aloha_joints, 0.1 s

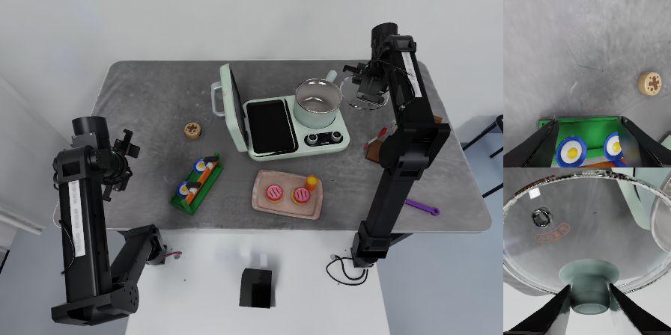R joints -3 113 118 -65 7 -162, 490 -344 214, 45 -18 -87, 38 93 0, 29. L joints 13 47 64 -75 3 -59, 182 339 221, 49 10 -87, 84 -32 44, 46. Camera -177 5 860, 49 2 -87, 2 -100 -1
[0.233, 0.822, 1.111, -1.302, 0.055, -1.030, 0.52, -0.047, 1.971, 2.064, -1.128, 0.116, -2.829, 0.33]

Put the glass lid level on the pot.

[0.233, 0.822, 1.111, -1.302, 0.055, -1.030, 0.52, 0.072, 1.918, 2.062, -1.166, 0.114, -2.861, 0.00]
